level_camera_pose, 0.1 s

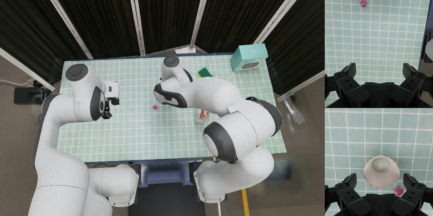R 42 1020 429, 1 100 0, 7 0 -100, 85. L -246 820 268, 3 100 -1, 9 -1 -100, 85. Camera 1127, 0 95 30, 100 0 0
R510755357501600500507500400085 L438705317503600499509499400085

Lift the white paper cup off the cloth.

R511761356501600500506500400085
